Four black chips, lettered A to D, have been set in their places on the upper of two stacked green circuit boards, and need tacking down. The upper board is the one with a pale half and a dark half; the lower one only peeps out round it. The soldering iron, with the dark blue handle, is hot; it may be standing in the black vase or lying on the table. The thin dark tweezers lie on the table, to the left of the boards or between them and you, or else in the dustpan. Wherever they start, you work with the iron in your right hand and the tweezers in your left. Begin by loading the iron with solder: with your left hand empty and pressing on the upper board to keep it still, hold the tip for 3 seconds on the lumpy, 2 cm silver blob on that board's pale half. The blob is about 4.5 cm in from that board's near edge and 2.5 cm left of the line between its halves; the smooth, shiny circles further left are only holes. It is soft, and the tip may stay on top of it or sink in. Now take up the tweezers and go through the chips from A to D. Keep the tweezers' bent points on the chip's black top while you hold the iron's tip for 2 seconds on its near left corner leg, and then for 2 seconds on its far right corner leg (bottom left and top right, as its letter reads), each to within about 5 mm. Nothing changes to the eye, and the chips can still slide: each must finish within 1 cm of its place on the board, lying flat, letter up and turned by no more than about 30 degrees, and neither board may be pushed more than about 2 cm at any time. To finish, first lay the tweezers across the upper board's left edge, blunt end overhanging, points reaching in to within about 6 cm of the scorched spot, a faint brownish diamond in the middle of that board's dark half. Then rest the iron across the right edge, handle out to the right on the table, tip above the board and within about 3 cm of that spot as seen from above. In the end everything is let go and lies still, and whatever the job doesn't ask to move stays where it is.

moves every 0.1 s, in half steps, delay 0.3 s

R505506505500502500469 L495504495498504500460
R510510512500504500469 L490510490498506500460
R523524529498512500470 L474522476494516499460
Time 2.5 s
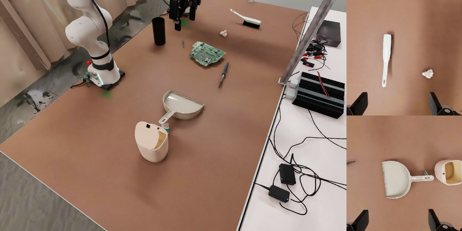C552 R507592420499600497441497419088e410547482 L640603637497600500452499412089e547550705

R536538544498518500486 L459534461493526496460
R556558566496528497500 L436550444487540495460
R569574581495534497500 L415560436485550493460
R582590598493540496500 L392572428481562492466
R587598607491546496500 L379580423480568490482
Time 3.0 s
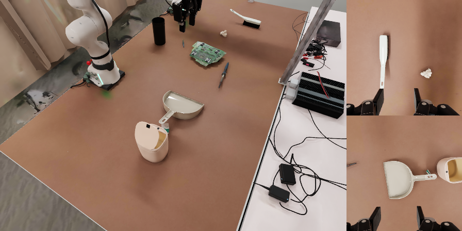C552 R511596425499600497435497424057e411548483 L637607632496600498445497417034e545549706

R590604610491548496500 L371586421478572489492
R589604607488550498500 L369590421478574489500
R590606602488550498500 L371590421478574489500
R592604600488550498500 L375590420478574489500
R593606598488548498500 L378588419476574489500
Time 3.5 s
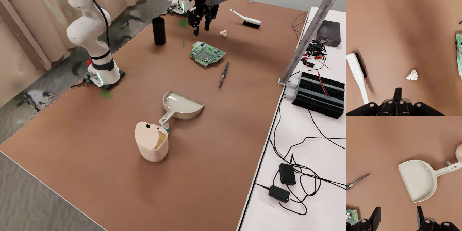C552 R529614447500600495416497445057e415549485 L618623614496599487416490447000e537547707

R595608596488548498500 L380588417476574489500
R597608595489548496500 L382586417476572489500
R601606596489548496500 L383586413476572489500
R606606594491546496500 L386588408478572489500
R610606593491546496500 L391594403477572491500
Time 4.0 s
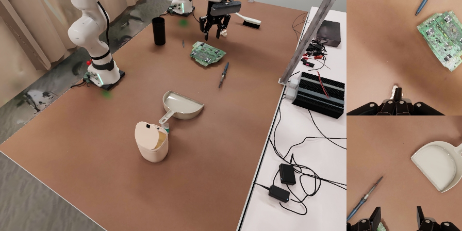C552 R546638471497599490403495478057e429555486 L593643595492596475400491497000e533547705

R612608594491546494500 L399600402481562492500
R614610592491546494500 L409604404483554495500
R616610592489546494500 L421604413487540495500
R617610591489546496500 L431604417488528498500
R615614588489546496500 L447590428492518498500
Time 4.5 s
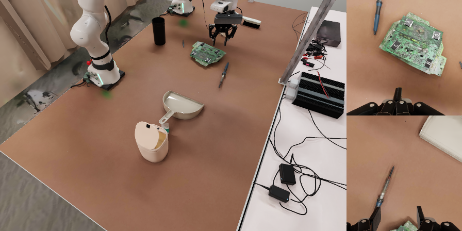C552 R560657489495599488400496505057e445566489 L574659580486594469406497534000e536549698

R610616583489544496500 L460578437494510499500
R590622561490534498500 L477552451494508499500
R575624542490526498500 L490534459496506497500
R552612516493516496500 L500514471496504497500
R537596499493510496500 L502502478497504495500
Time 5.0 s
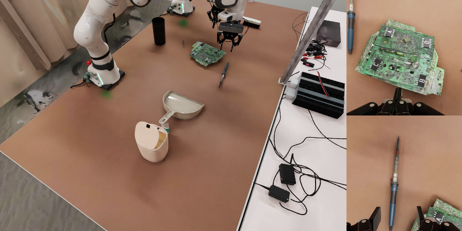C552 R576680509493599486405498532057e462587497 L562677570482593468410498544000e543554688

R526564491493506496500 L504496482497504495500
R522536490495504495500 L503494486497504495500
R522510492495502495500 L503496486
R520498494495502495500 L502496488
R517492495495500495500 L502498490
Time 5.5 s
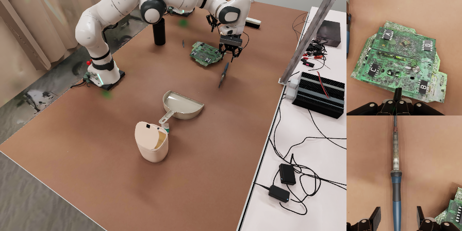C552 R580700512491599486408497539057e470605501 L562679568482593467411498545000e545556684

R515494495495500495500 L500500492
R513496494495500497500 L501502494
R511496494495500497500 L501502496
R511498494495500497500
R507500497
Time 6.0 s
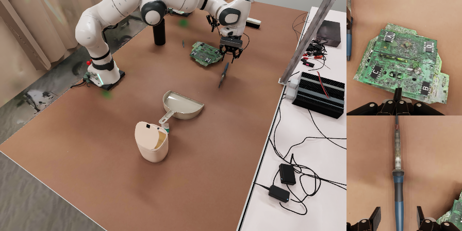C552 R581700511492599485408498539057e470606501 L562678566483593467411500546000e545556684

hold
hold
hold
hold
R496498497
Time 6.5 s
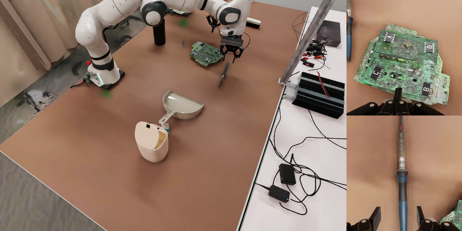C552 R583700511493598483408500539057e470607502 L562679566483593467411500546000e545557684

R496498499
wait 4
R495504495500500500480
R491512492500500500480
R485530483500498500480
R479548473
R479556471
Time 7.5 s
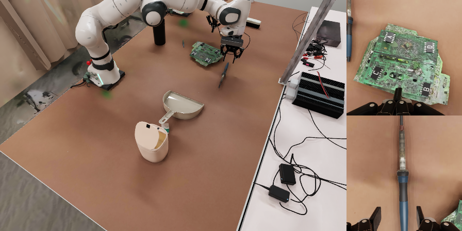C552 R583700511493598483408501539040e470608502 L562679566483593467411500546000e545557684

R479556473
R483542482
R487530491
R493520496
R496518499
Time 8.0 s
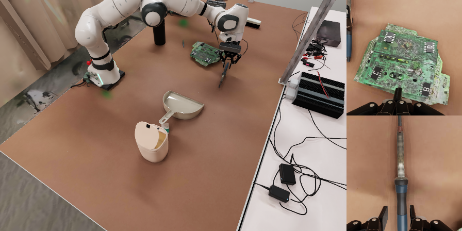C552 R580709507492598482408500539037e470608500 L562679566483593467411500546000e545557684

R498518498
R498518498
R500518498
R500518498
R500518498
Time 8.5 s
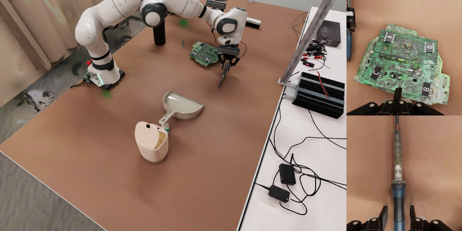C552 R579712507492598482408500539037e471608500 L562679566483593467411500546000e545557684

R500516498
R501516496
R503516496
R503514496
R502514498
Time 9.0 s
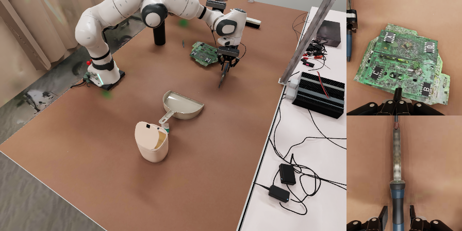C552 R579713507492598482408499539037e471609500 L562679566483593467411500546000e545557684

R502512498
R502510498
R502508498
R502508498
R500508498
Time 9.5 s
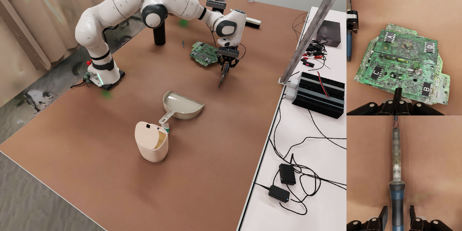C552 R579714507492598482408500539037e471609500 L562679566483593467411500546000e545557684

R498506498
hold
hold
R498496500
R498496500
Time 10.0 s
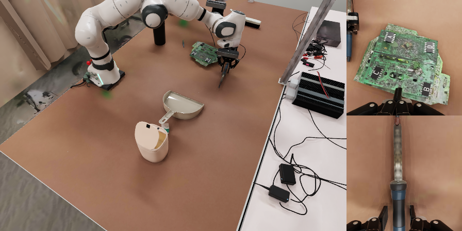C552 R580716506494598483408501538037e471609500 L562679566483593467411500546000e545557684

R496496499
R496496501
R498496502
R498496502
R498496502
hold
R500498502500498502463
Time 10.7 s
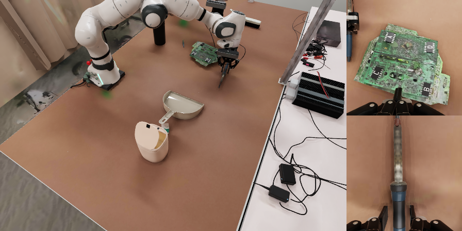C552 R580716506494598483408501538037e471609500 L562679566483593467411500546000e545557684

R500498502500498502463
R500500502500498502464
R500500502500498502481
R500500502500498502481
R500500500500500502481
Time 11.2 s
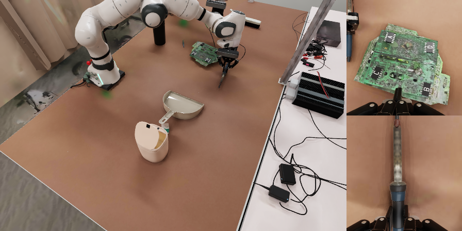C552 R579715506494598483408501538019e471608500 L562678566483593467411500546000e545557684

hold
hold
hold
R504500501
R506500501
R508500502
